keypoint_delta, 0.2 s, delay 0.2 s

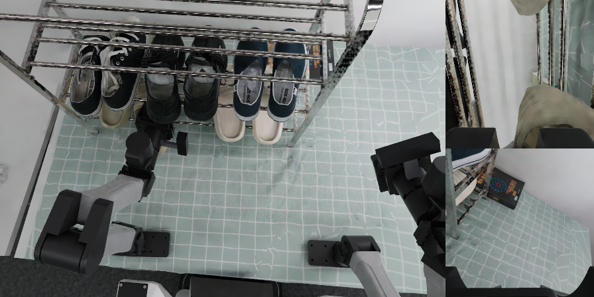R 379 633 162, 6 59 81, 89 -40 22, 49. L -218 771 375, 16 17 97, -8 98 -16, 8. Camera 915, 0 96 30, 100 0 0

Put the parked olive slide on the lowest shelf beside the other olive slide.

R500500500496502499504498501 L503493512509503496508520495
